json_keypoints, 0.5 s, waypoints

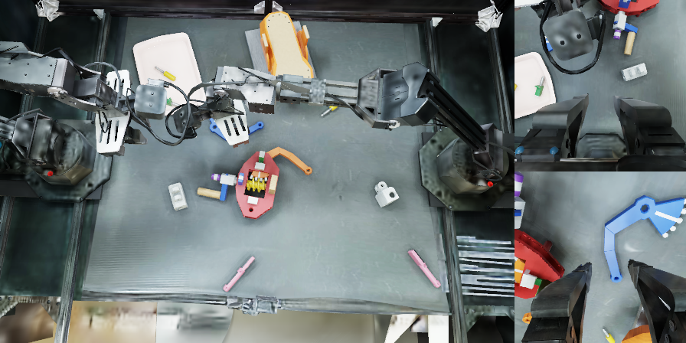R 71 73 68, 0 -2 -100, 94 33 -1, 36. L 4 243 202, 0 -33 -94, -100 0 0, 27. Camera -284 22 937, 28 0 -96, 2 -100 1
{"right": {"points": [71.3, 75.6, 187.6, 44.6, 63.7, 67.8, 97.8, 82.6, 67.4]}, "left": {"points": [4.1, 282.4, 315.1, -19.3, 242.6, 201.9, 27.2, 242.8, 201.7]}}

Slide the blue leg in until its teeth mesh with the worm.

{"right": {"points": [73.9, 79.1, 170.0, 46.7, 68.0, 50.2, 100.6, 86.6, 49.8]}, "left": {"points": [3.2, 278.6, 312.9, -20.6, 240.5, 199.2, 26.4, 240.4, 199.1]}}
